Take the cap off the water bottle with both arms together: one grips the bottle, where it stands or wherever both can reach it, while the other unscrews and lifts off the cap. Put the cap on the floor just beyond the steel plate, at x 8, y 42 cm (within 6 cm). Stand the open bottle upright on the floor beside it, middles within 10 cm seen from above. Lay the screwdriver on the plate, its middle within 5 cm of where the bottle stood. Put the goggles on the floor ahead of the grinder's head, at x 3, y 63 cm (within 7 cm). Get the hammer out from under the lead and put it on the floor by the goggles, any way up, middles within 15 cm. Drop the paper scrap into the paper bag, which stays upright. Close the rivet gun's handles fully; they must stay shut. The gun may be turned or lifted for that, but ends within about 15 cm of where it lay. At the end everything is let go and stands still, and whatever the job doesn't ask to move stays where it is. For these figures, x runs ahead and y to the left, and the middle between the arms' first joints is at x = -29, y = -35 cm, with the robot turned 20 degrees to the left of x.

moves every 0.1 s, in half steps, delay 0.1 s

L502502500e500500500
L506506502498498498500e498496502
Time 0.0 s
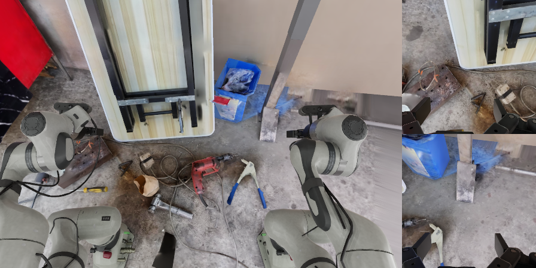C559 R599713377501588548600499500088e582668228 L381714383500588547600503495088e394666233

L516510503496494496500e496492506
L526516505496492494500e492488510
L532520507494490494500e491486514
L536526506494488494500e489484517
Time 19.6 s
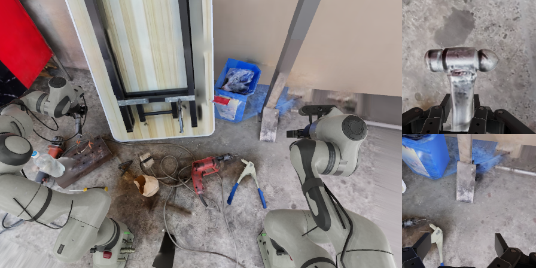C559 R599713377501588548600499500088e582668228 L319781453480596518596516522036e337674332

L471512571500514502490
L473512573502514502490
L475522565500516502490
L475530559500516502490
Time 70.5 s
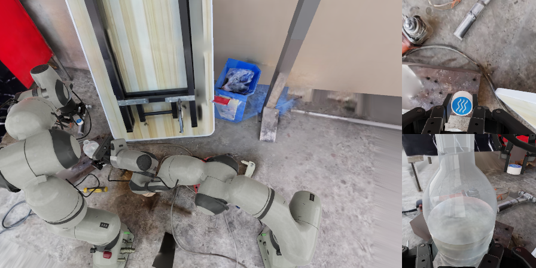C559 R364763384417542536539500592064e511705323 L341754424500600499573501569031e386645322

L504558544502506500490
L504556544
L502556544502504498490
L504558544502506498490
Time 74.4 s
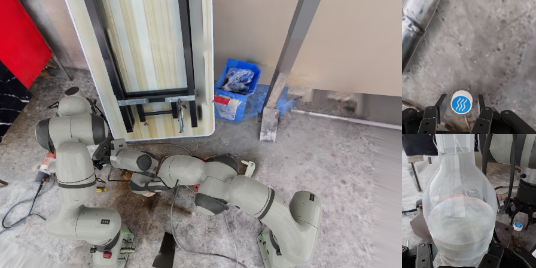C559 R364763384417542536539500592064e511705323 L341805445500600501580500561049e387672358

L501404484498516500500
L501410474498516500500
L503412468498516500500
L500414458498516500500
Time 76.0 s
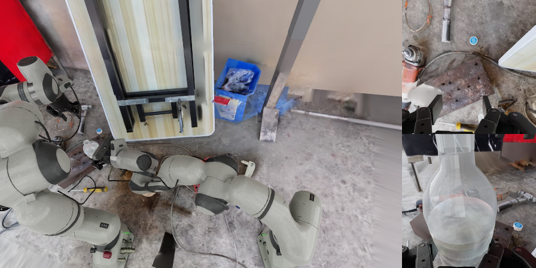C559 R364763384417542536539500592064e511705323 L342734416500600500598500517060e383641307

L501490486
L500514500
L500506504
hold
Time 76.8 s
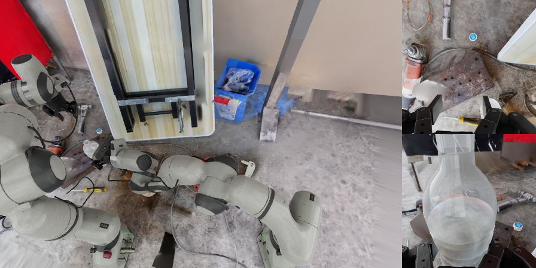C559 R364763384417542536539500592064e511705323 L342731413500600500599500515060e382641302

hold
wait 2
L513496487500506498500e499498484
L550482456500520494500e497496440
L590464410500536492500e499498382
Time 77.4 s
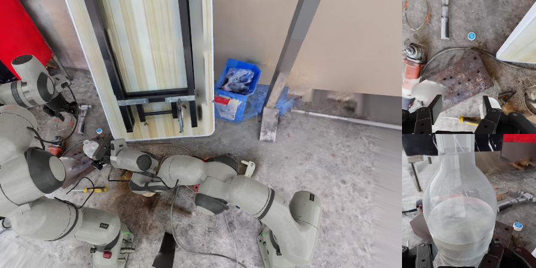C559 R364763384417542536539500592064e511705323 L345730411502600500599498511060e382641298

L606454377502546496500e507508342
L594464366502548504500e518522335
L571482385502540508500e526530365
L539494424500524508500e522524417
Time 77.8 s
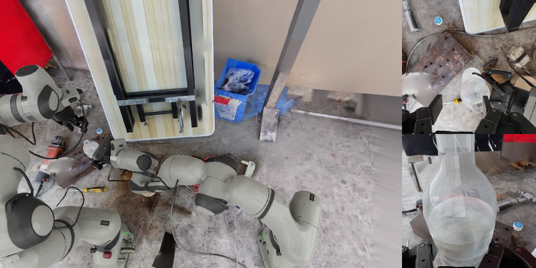C559 R364763384417542536539500592064e511705323 L364722388503600500598497479060e383643273

L511500471500508504500e513510471
hold
L498502504
hold
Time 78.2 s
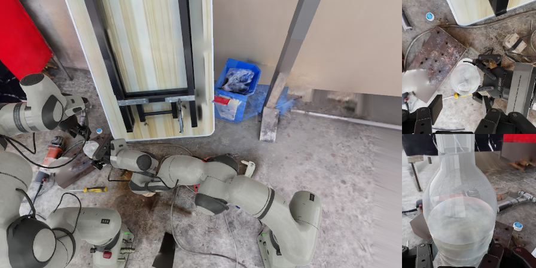C559 R364763384417542536539500592064e511705323 L368722381500600500596500472060e386645263

hold
hold
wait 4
L500518502500500500495
L500534504500500500495
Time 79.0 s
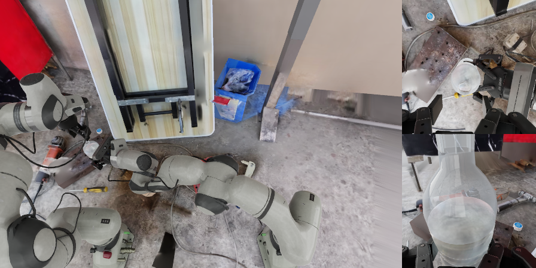C559 R364763384417542536539500592064e511705323 L368722381500600500596500472060e386645263

L500534504
L500526504
L500520500
L500524500
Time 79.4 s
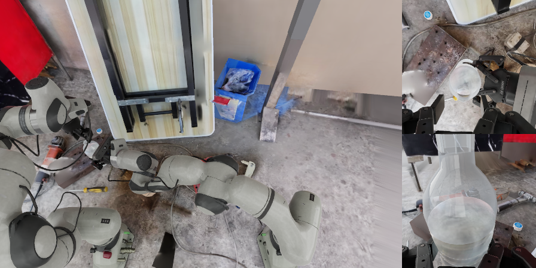C559 R364763384417542536539500592064e511705323 L368728382500600500596500472055e386645264

L498518502
L496512502
L498512502
L498518502
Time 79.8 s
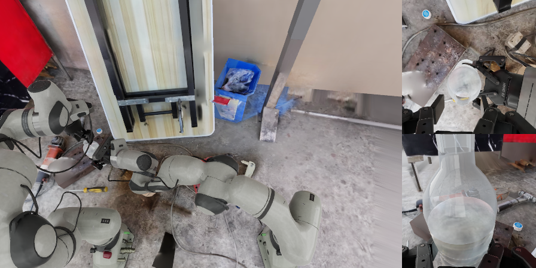C559 R364763384417542536539500592064e511705323 L368731382500600500596500472055e386645265

L498518502
L498516500
L498508500
hold
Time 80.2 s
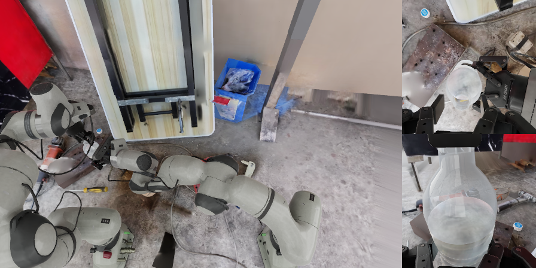C559 R364763384417542536539500592064e511705323 L368734382500600500596500472055e386645265

L498500502500500500460
L500500502500500500460
L500500502500500500460
L500500500500500500460
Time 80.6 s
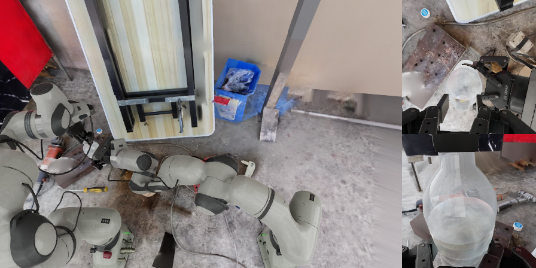C559 R364763384417542536539500592064e511705323 L368734382500600500596500472038e386645265

L500500500500500500467
L500500500500500500473
L500500500500500500473
L500500500500500500473
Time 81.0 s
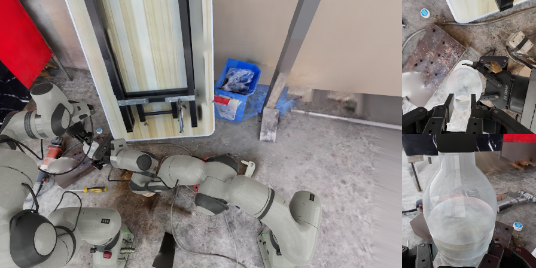C559 R364763384417542536539500592064e511705323 L368734382500600500596500472027e386645265

R500498500500500500525
R500498500500500500525
R520488491498500496525 L479500515500486500490
R543484482496500490517 L457498532500472500490
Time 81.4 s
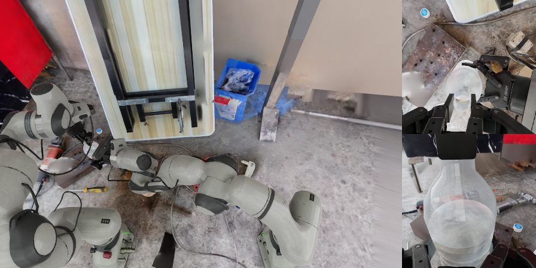C559 R364762384417542536539500592075e512703322 L367734382501600500597499474027e386644267

R563478473495500486508 L442496549500466502490
R565476471495500488500 L450496550500466500490
R563486471495500488500 L456496550500466500490
R563488471495500488500 L452496548500466498490
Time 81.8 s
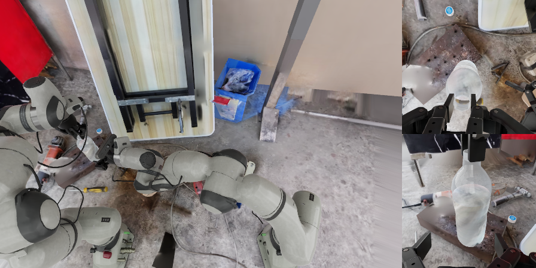C559 R374756380420549535540500592088e517686319 L357734391500600500600500499027e386641277

R565484471495500488500 L450496550500466500490
R565486469493500488500 L454496552502464500490
R565490469493500488500 L454494552502464500490
R567494471495500488500 L454494552500466498490
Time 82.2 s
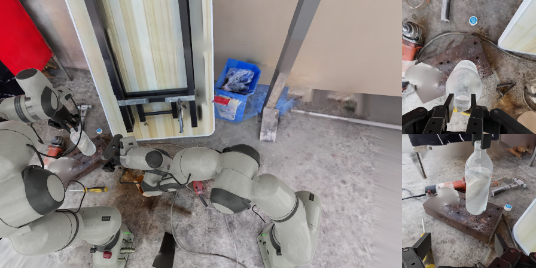C559 R386752375424556533540500592088e525672316 L347735400499600500597501525027e386640291

R567496471495500488500 L456496554500466498490
R567498467495498488500 L463498556500464498490
R567496469495498486500 L469498559500462500490
R567496471495500488500 L471500559500464500490
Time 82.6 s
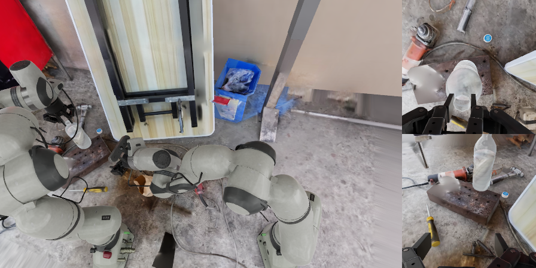C559 R399750369428562531540500592088e534661313 L338735411500600500587500550027e384641304

R567496469493500488500 L477502563500472498490
R564498465493498488500 L481502565500480498490
R567498471495498488500 L487502567500484498490
R567494473495500488500 L493504568500488498490
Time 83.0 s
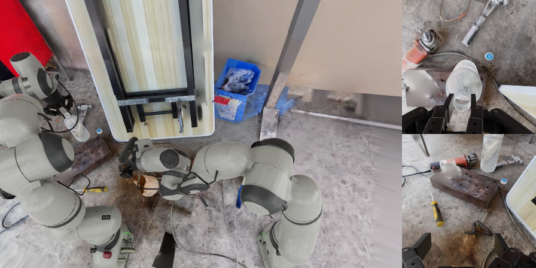C559 R412748364433568529540500592088e545653310 L333736424499600500575501566027e382644318

R566498465495500488500 L501506570500490498490
R567496467495498488500 L503508570500488500490
R567496469495498488500 L509508570500488498490
R567498469493498488500 L511508568500490498490
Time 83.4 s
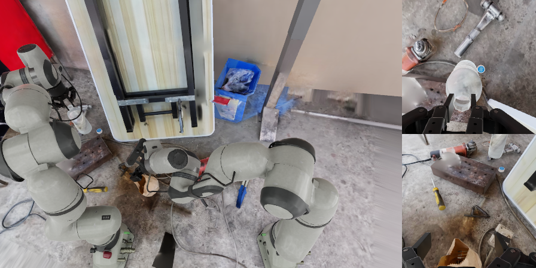C559 R424746359438574527540500592088e555647306 L333739438499600500570501572027e381650331

R565494469495500488500 L509506568500490498490
R565494467495498488500 L507506570500490498490
R567496467495498488500 L509508570500488498490
R567496467493498488500 L507510568500488498490
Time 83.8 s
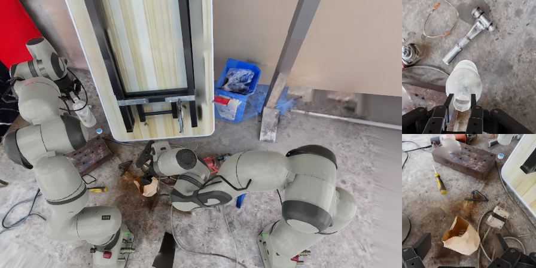C559 R437744353444579524540500592088e565642298 L334741452499600500564501577027e381657343

R541500480498500492500 L507524556500492498490
R514504489 L506536540500494498490
R500512500 L503528522
R500510500 L502522510
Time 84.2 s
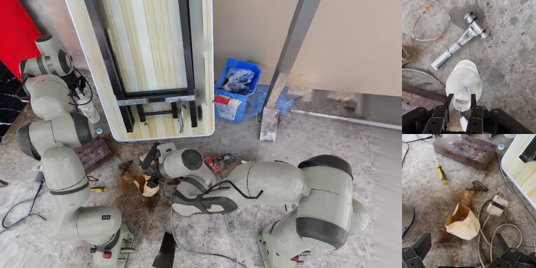C559 R443743350447582523540500592088e570641290 L335748462499600499559501581027e379666352

R502504498 L500518502
R502504496 L500528500
R504504498 L502526502
L502512504
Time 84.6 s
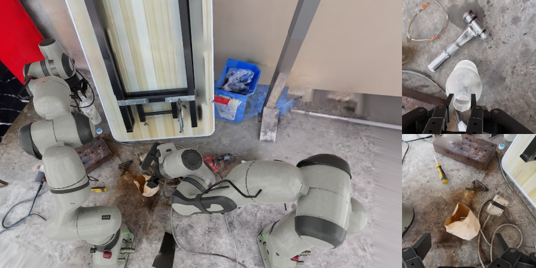C559 R443743350447582523540500592088e569641291 L335753462499600499559501581027e379667353

L502506502
L500508502
L500514502
L502514502
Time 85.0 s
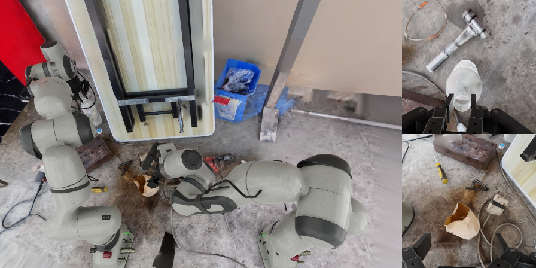C559 R444744350447582523540500592088e569641291 L335756462499600499559501581027e379667353

L502512502
L502506500
L502506500
L502506500
L502506502
L502506502
L502506502
L502506502
L502506502
L502506502
L502506502502500498528
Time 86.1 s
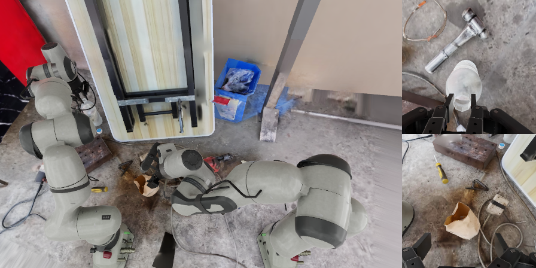C559 R444744350447582523540500592088e569641291 L335757462499600499559501581027e379668354

L502506502502500498528
L502474500502500498533
L502440496500500498531
L493414472500500498523
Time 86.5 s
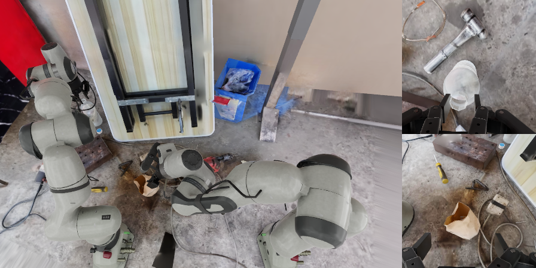C559 R444744350447582523540500592088e569641291 L336755463500600500559500581042e379667352

L484420451498500500514
L477438433500500500506
L479442429
L479440427
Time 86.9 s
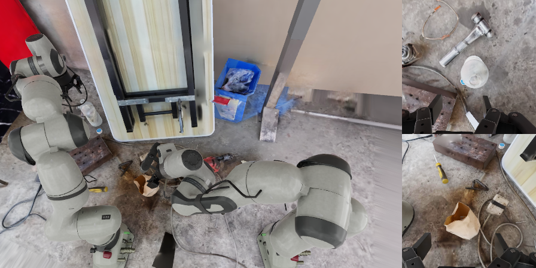C559 R444744350447582523540500592088e569641291 L332739453500600500559500581061e379659344

L477440427
L477442429
L477444427
L486466457
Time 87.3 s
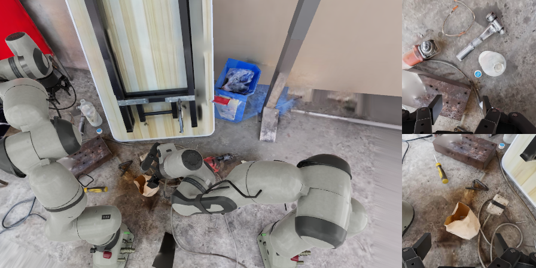C559 R444744350447582523540500592088e569641291 L327727439500600500559500581061e380651333

L497490484
L502508504
L500506504
L498494500
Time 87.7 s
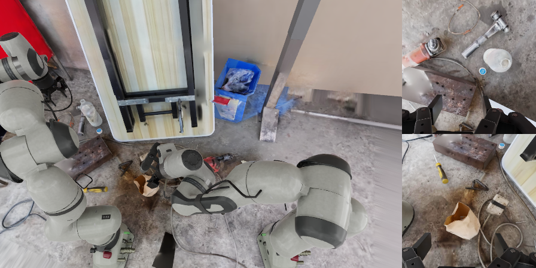C559 R444744350447582523540500592088e569641291 L327725435500600500559500581061e380649329

L498496498
hold
hold
hold
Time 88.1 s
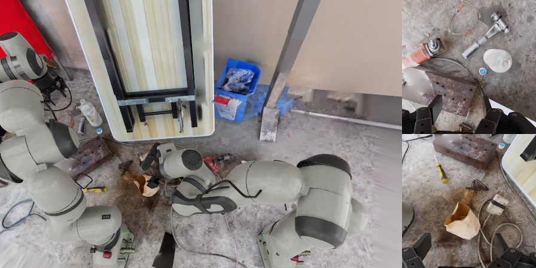C559 R444744350447582523540500592088e569641291 L326724435500600500559500581061e380648328

hold
L500504496e500500500
L497514486498496500500e500496494
L495528472498490500500e499492484
L492542456498484498500e499488472
L493556442498482498500e500484464
L497566430496480498500e500482458
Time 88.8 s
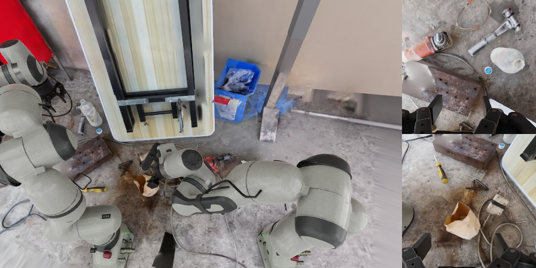C559 R444744350447582523540500592088e569641291 L325731428501600498552501586061e380647325

L504576422496478498500e502482452
L512582409496476498500e504482446
L517586399496474498500e507480442
L527590393496474498500e511482439
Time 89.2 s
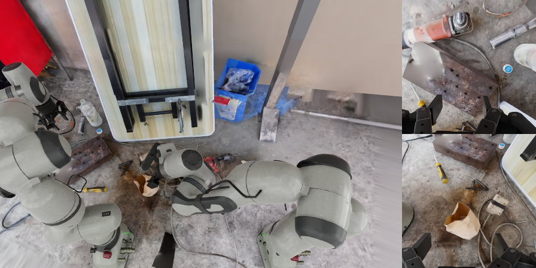C559 R444744350447582523540500592088e569641291 L326747411504600494536504593061e380644316

L535590390496474498500e511484439
L543590386496474498500e513486439
L551586384496476500500e515488437
L555580387496478500500e517492439
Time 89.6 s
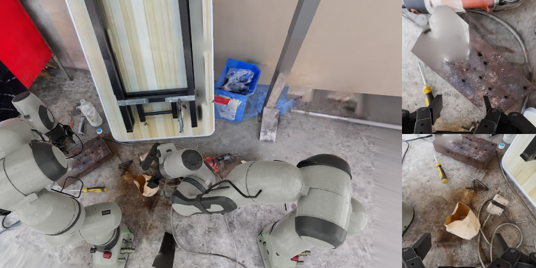C559 R444744350447582523540500592088e569641291 L334765388508599490518508598061e382641305

L557574391496480500500e518494445
L557566399496482500500e518496451
L554558407496484500500e518498455
L550548422498486500500e516498461
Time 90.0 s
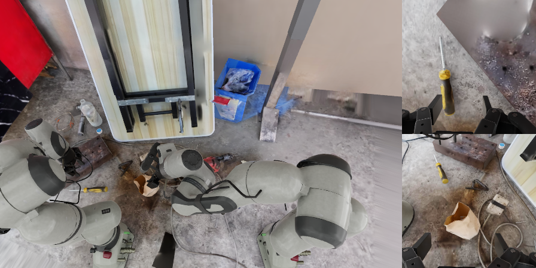C559 R444744350447582523540500592088e569641291 L346781365510599487504512599061e385640295

L541538436498488500500e515500469
L530528455498490502500e511500477
L517514475e507500488
L504504494e504500494
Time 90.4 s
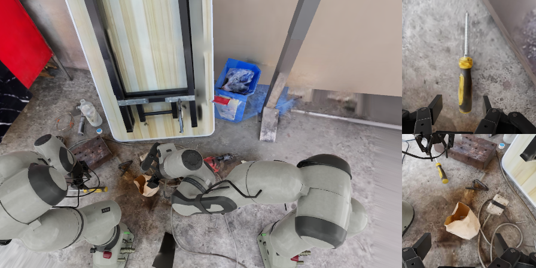C559 R444744350447582523540500592088e569641291 L354788353511598486496514599061e388640289

hold
hold
hold
hold
L506520496500500500490
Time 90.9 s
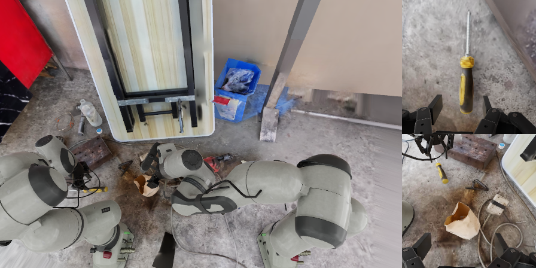C559 R444744350447582523540500592088e569641291 L354788353511598486496514599061e388640290

L514542493500500500490
L516558493502502498492
L514552497
L506528500
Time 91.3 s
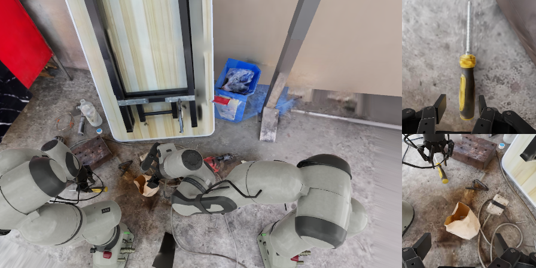C559 R444744350447582523540500592088e569641291 L356796351511598486497514599050e386640296

L504524500
L502524502
L502530500
L502518502
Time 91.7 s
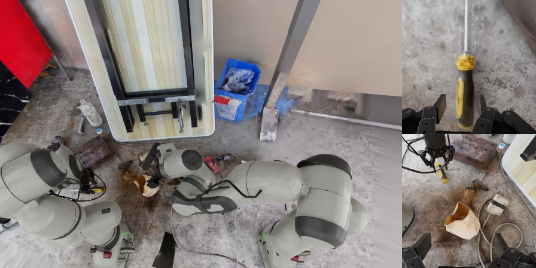C559 R444744350447582523540500592088e569641291 L357801351511598486497514599050e383640302

L500510502
L500512502
L500518502
L500518502
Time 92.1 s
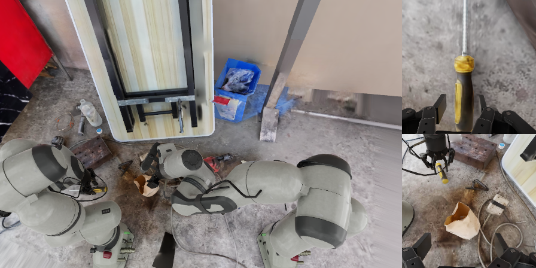C559 R444744350447582523540500592088e569641291 L357804351511598487497514599050e382641306

L500516502
L500510502
L500506502
hold
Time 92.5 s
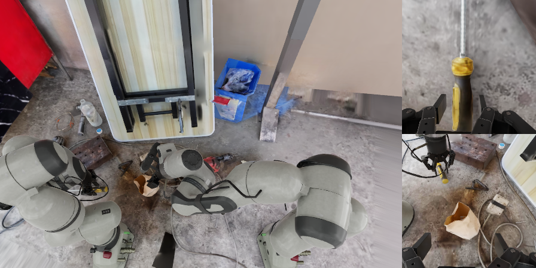C559 R444744350447582523540500592088e569641291 L357806351511598487497514599050e381642310

L500500502500500500460
L502500500500500500460
L502500500500500500460
L502500500500500500463
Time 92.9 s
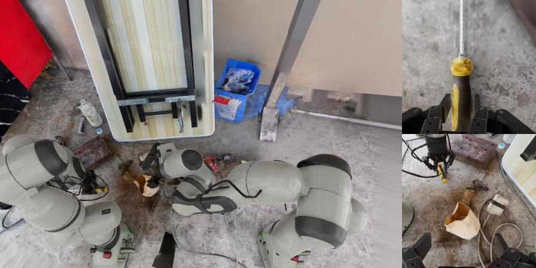C559 R444744350447582523540500592088e569641291 L357806351511598487497514599034e381642310

L500500500500500500470
L500500500500500500470
L496472504500488500470
L492442506500476500490
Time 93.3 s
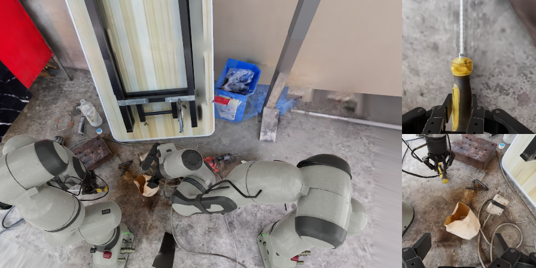C559 R444744350447582523540500592088e569641291 L357806351511598487495514599030e382642308

L488410507500470500490
L486406503498468500490
L482414509498466500490
L477418515498464500490
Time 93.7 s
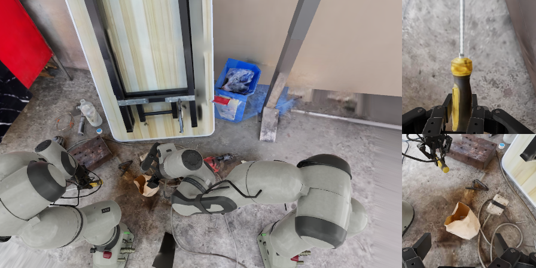C559 R444744350447582523540500592088e569641291 L355790353514598490473513595030e387640290

L465436524498464500490
L457452530500464500490
L448478538500468500490
L444490541498472500490
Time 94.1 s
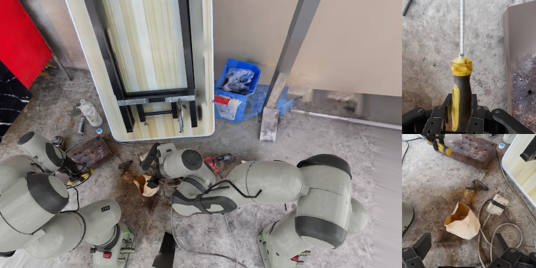C559 R444744350447582523540500592088e569641291 L347777359516599494448513585030e390640284

L440498543498474500490
L440500545500474500490
L442500543500472498490
L442502541500472498490
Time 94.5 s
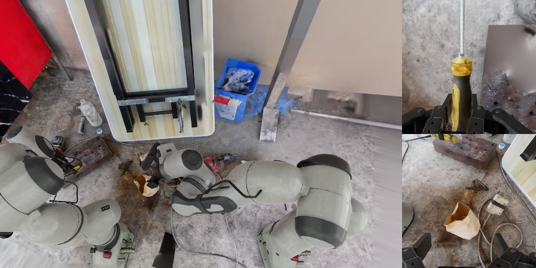C559 R444744350447582523540500592088e569641291 L336777367517599497432514572030e385640295

L440500543500474500490
L440500543500474500490
L440500541500474500490
L440502543498474500490
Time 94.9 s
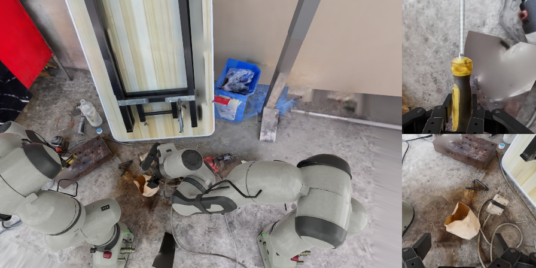C559 R444744350447582523540500592088e569641291 L324777376517599501419514557030e379641305

L446512539498476500490
L452520536500476498490
L471518519500486498490
L484526507
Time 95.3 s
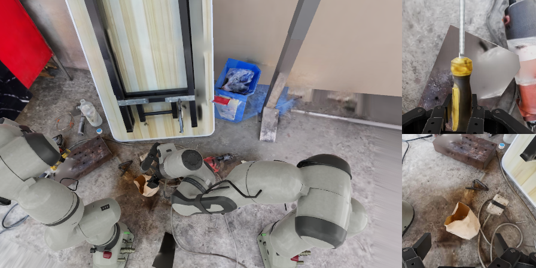C559 R444744350447582523540500592088e569641291 L314780383517598503411515543030e374645315

L496530502
L496540502
L494534502
L496522502
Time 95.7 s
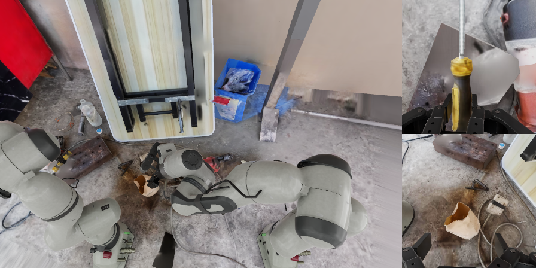C559 R444744350447582523540500592088e569641291 L313786384518598503410515542030e371647320

L496514500
L496516500
L496516502
L496516500
